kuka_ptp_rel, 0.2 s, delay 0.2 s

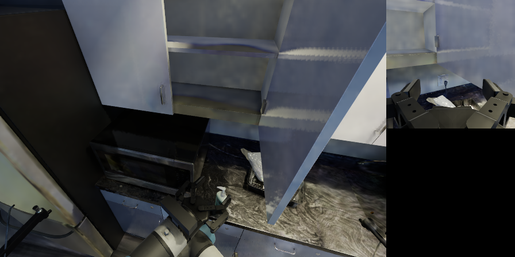R joints -139 -126 137 -191 -170 0, 208 37 545, 78 -63 0, -63 -78 1, 85. Camera -80 84 992, 78 5 -62, 6 -100 0

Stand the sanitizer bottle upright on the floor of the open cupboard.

PTP_REL {A1 4.30, A2 0.42, A3 0.44, A4 -1.05, A5 -0.30, A6 -0.12}
GRIP(85.0)
